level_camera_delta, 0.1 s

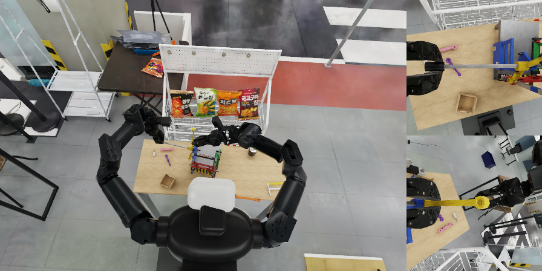R -27 1143 643, -87 48 5, 22 30 93, 10. L -219 1186 673, 24 96 -10, -22 -5 -97, 18. Camera 1408, 2 85 52, 100 -3 0

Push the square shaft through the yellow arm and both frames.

R500500500500500500490 L507499499500500500482
